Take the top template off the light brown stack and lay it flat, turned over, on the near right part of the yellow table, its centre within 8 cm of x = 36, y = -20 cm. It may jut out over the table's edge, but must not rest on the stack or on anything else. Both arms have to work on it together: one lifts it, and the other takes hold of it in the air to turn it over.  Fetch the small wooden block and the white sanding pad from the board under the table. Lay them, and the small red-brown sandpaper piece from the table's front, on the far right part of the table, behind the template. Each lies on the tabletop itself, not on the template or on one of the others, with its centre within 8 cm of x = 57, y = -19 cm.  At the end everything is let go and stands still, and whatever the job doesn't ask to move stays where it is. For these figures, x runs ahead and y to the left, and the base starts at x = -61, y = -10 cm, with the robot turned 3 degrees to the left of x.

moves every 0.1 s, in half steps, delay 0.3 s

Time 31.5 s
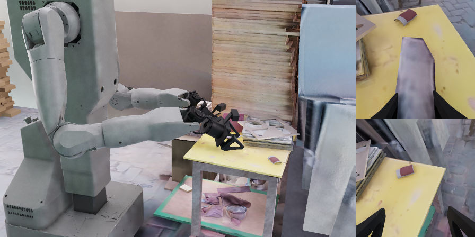C520 R554659605585547523506534406072e401649581 L552676650565559452441499420038e427659735 E500551

R436496516536498495500 L566500410503500503490
R440490517538498494494 L562500405
R441490519538498494494 L565498406503500501490
R441494519538498494494 L541496443
R440492521538498494500 L517492476
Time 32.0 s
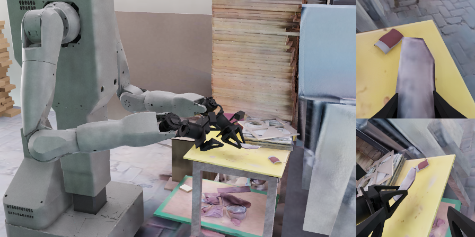C520 R537654606588532536510562422070e381653583 L567678630562562453441498420038e443656719 E500551

R440492521538498494500 L504496499e512500513
R441490519538498494500 L500512506e510502520
R440488517540498494500 L502512508
R440488517540498494500 L503504503
R462498512522498497500
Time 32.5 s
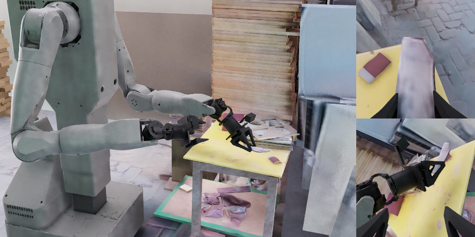C520 R523649609588512545516583447064e367655589 L571677621561563453440498420038e451652710 E500551

R485508507506500500500 L498502494
L499502496
hold
hold
hold
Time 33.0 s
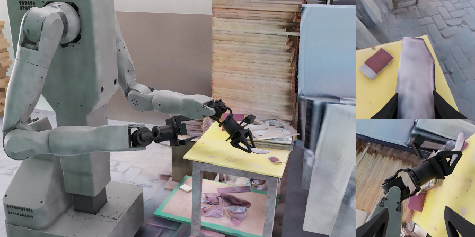C520 R515648612588502548519591463064e358656595 L572678622562563453440499420037e452652712 E500551

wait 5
L511530496506496511490
L522558491513490521490
L517558488511492515490
L505536482
L499524490e509500508
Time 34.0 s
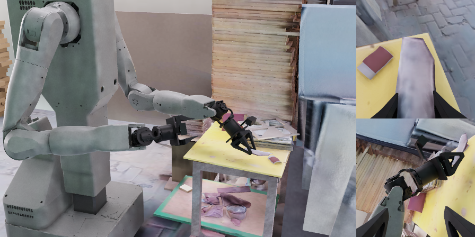C520 R515647612588501547519591463064e359656595 L574684623559569459443500418037e453651710 E500551

L497526503e509502516
L501516508501500502520
L505506509500498500520
L504504505500500500515
L501504502
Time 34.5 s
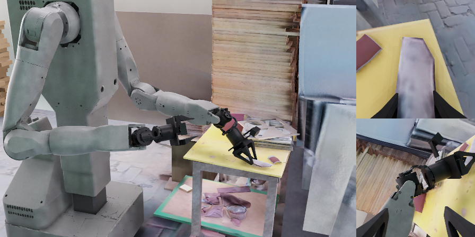C520 R515647612588501547519591463064e359656595 L574689620557571459443498418041e456649707 E500551

hold
hold
hold
L500464500
L501424502
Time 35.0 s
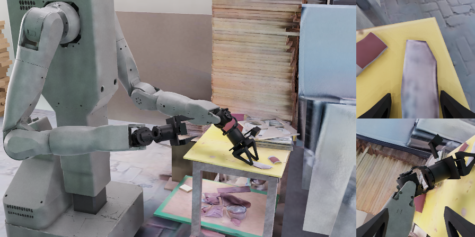C520 R515647612588501547519591463064e359656595 L575689621558571460444499417056e457649708 E500551

L501398508496502493500
L500396519492504488500
L495408531492506488500
L494416540493504490500e508508565
L493458525496502495500e508504546
L499494515
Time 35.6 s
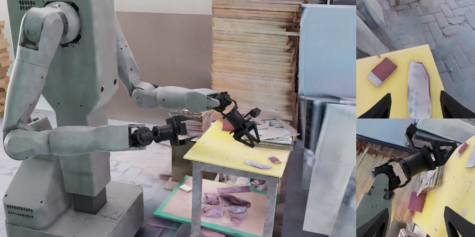C520 R515647612588501547519591463064e359656595 L575665623561565455442499419056e458649711 E500551

L499510503
L494508495
L495508497
L497506499
L498506501
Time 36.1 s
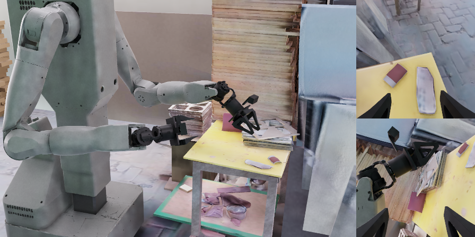C520 R515647612588501547519591463064e359656595 L575659626563562453441499419056e459649718 E500551

L498506501
L498506501
L500504500
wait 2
L506502505499498498500e498504501
L517496522499488496500e494506495
L533492544500474494500e488508487
L545490568499462492500e479512479
L546492584499456490500e474512472
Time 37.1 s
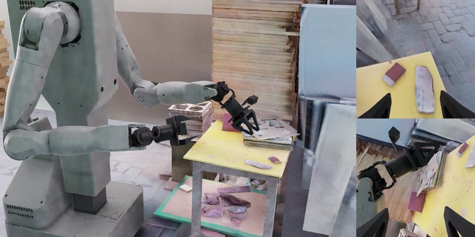C520 R515647612588501547519591463064e359656595 L576659628564562455443500418056e458650717 E500551

L538496601499450492500e469514470
L528504615503444495500e467514469
L516512623503442497500e467512469
L502516619502444499500e467512469
L487522611503450501500e468510472
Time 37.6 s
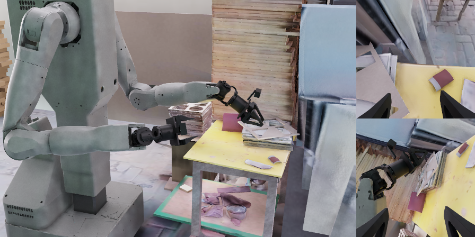C520 R515647612588501547519591463064e359656595 L587657653581558489483506402056e452651712 E500551

L480524596503456503500e471510476
L479522572503466503500e479508481
L485516540501480504500e488506487
L494508514498494501500e494504495
L499504503
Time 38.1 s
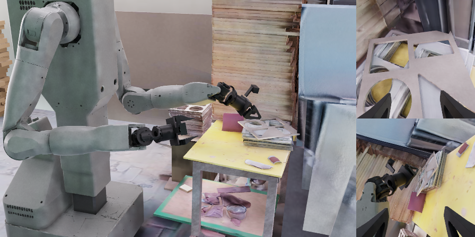C520 R515647612588501547519591463064e359656595 L585661681577558526525510404056e446653706 E500551

L499502504
L501502504
hold
hold
hold
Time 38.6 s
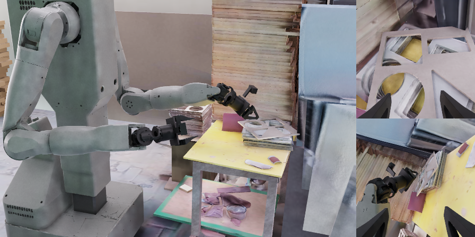C520 R515647612588501547519591463064e359656595 L584661682576558528528510405056e445653705 E500551

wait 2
L520532490495502506485
L538560480490504509485
L533566483492504509483
L518544492497502503493
L506522498e499500490
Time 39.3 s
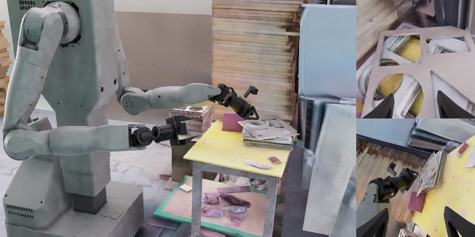C520 R515647612588501547519591463064e359656595 L587668681575562525526507404040e446653705 E500551

L502510499e496502489
L500504500
L500504494
L499504496
hold
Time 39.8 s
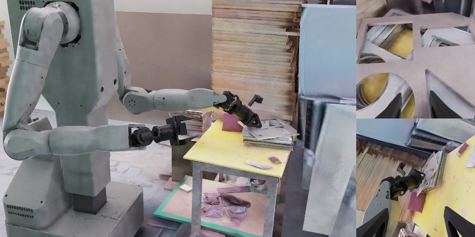C520 R515647612588501547519591463064e359656595 L590673681574563524526506404032e448652703 E500551

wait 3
L501508497
L503514497
L501514497
L501512497
L501508497499500498488
L501508497499500498488
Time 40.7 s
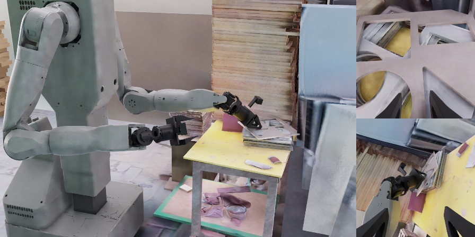C520 R515647612588501547519591463064e359656595 L589675680574564524526506404032e448652703 E500551

L500506500500500500474
L500504500500500500482
L500504500500500500487
L500504500500500500487
L500504500500500500487
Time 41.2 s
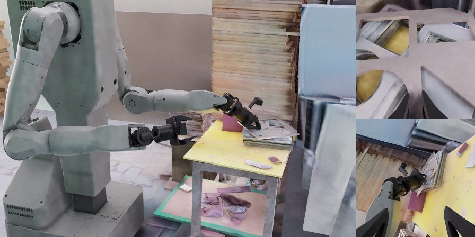C520 R515647612588501547519591463064e359656595 L590675679574563523526506404014e448652703 E500551

L495484497
L489462493
L483454485501508496490e481508493
L479452479499516492490e476516510
L473462481501524489490
L468474485503528491490
L469476495503528489490
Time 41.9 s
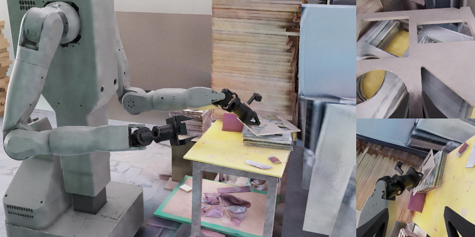C520 R515647612588501547519591463064e359656595 L588666676577561519520505402014e446653705 E500551

L472472498503526489490
L484480503501516491490
L495492504501506497490e500506527
hold
hold
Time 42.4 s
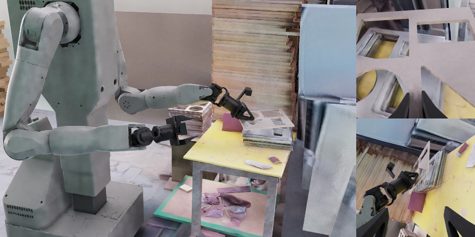C520 R515647612588501547519591463064e359656595 L580661672583555502498506400014e441656716 E500551

L502494499
L503494501
L503496501
hold
hold
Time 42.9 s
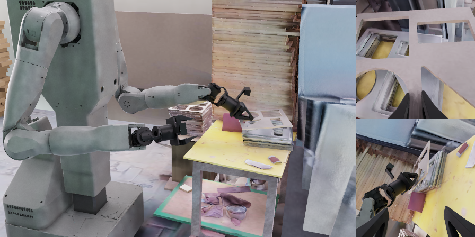C520 R515647612588501547519591463064e359656595 L580661672583556500497505400014e440657718 E500551

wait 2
L499502498499500498490e499504503
L501498491496506495490e498504507
L500496481494514494490e495506516
L496496474491522490490e492506528
L492494469492526488490e491508537
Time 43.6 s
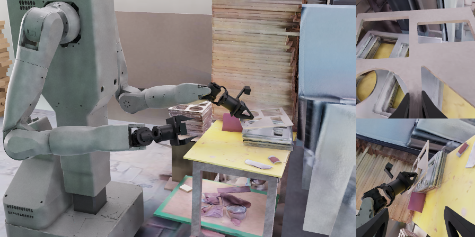C520 R515647612588501547519591463064e359656595 L580660672584554500496505400014e441657720 E500551

L484496463491532486490e489508543
L477494455489538485490e486508548
L468488451491542484490e485506551
L455488451493546483490e485506553
L444490450493548485490e486504555
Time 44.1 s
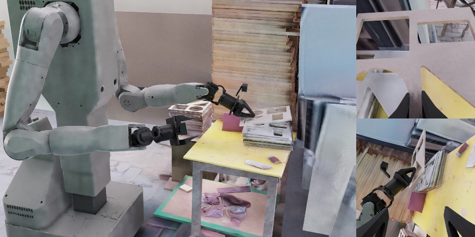C520 R515647612588501547519591463064e359656595 L579654661587542472470497405014e439657727 E500551

L434494452496550487490e486502555
L427500456498550488490e485502553
L421500462500548487490e487500550
L421506470501544489490e485500547
L426510477502540493490e487500540
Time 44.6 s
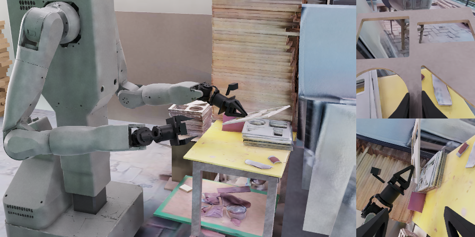C520 R515647612588501547519591463064e359656595 L565649647570528435432499427014e437657739 E500551

L434514485503532495490e489500533
L448512489503524495490e491500526
L467510494501516497490e494502514
L485508499501506502490e495502506
L496508499
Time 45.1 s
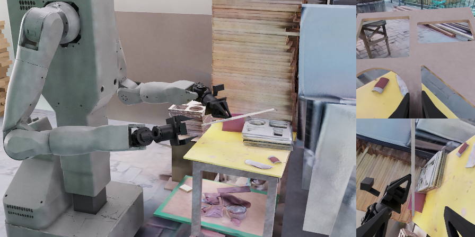C520 R515647612588501547519591463064e359656595 L548649641548524416413506452014e435656747 E500551

L496508499
L496508499
L496508501
L496506499
L497506499
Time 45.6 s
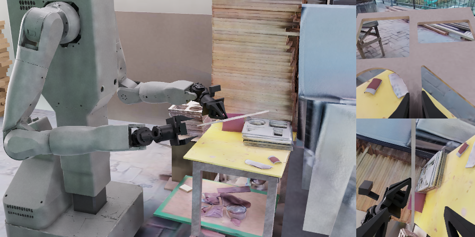C520 R515647612588501547519591463064e360656596 L546650641545525414411506455014e434656749 E500551

L498504501
L500504500
L500504500
hold
L500504500
L500504500
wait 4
R526500517
R551498530503500501500
R562494537
R548490527
R539498517502500499476
R533506512501500502476
R531508511501502502487
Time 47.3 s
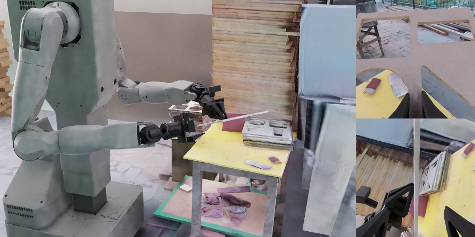C520 R524645618588500548519591464064e368658598 L546650640545525414411506455014e434656749 E500551

R525502513
R519504513
R515508508
R514508506
R515506508
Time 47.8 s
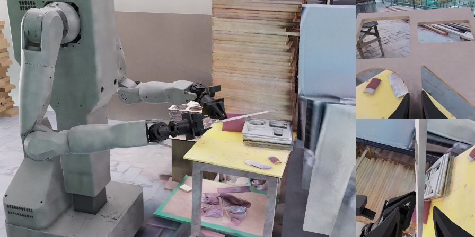C520 R531645620588500547519592465039e374659601 L546650640545525414411506455014e434656749 E500551

R515506508
R513506507
R507506502498500501461
R504506499498500501461
R502508499500500500475
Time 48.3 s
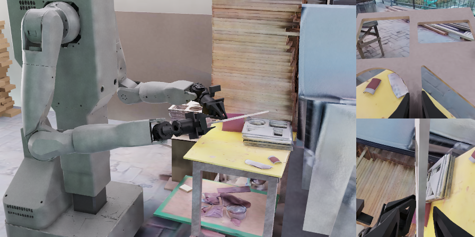C520 R534645622588500547519592465039e377659602 L546650640545525414411506455014e434656749 E500551

R501504502500498500494 L501504502
R499504503500500500494
R500504500500500500494
R501506502
R499506503
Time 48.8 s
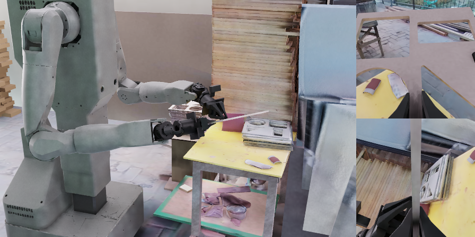C520 R534646622588501547518591464006e378659602 L546650641545525414411505455014e434656749 E500551

R500504500
R501504502
hold
hold
R498504501
R498504501
R500504500 L499504498
R500504500
hold
L500504500
hold
L500504500499500498527
L500504500499500498528
L500504500500500500523
L500506500501500502505
L500506500
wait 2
L482484529
